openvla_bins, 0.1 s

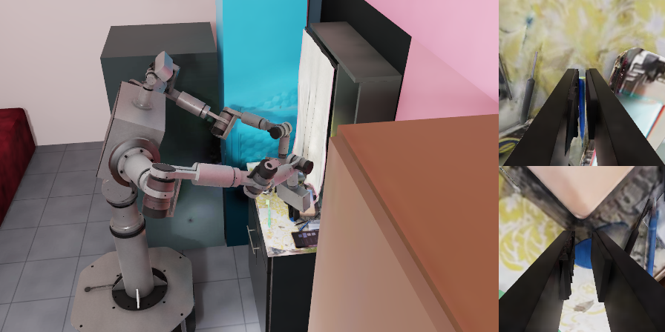R 186 205 1914, 10 77 64, 68 42 -60, 15. L 127 103 2060, -9 88 46, -99 -14 8, 6. Camera 1265, 0 -83 -56

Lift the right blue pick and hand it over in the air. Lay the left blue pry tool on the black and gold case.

127 126 127 128 128 128 51 128 128 128 128 128 128 0
